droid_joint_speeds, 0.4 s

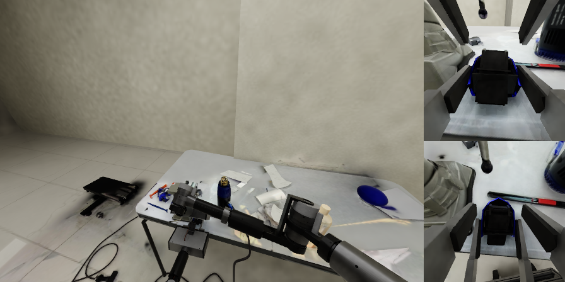R joints 165 -115 -163 -51 28 94 79, 619 99 61, 58 -12 -81, -19 -98 0, 46. L joints -83 -87 145 -95 80 44 -81, 606 101 23, 96 -19 -20, -19 -98 0, 45. Torso joints 461. Base. Camera 130 0 700, 90 4 -44, 3 -100 -3

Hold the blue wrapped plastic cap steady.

[-0.07, 0.06, 0.34, -0.42, -0.25, 0.43, -0.12, 0.45, 0.00, 0.00, 0.00, 0.00, 0.00, 0.00, 0.00, 0.54, 0.000, 0.000, 0.000, 0.000]
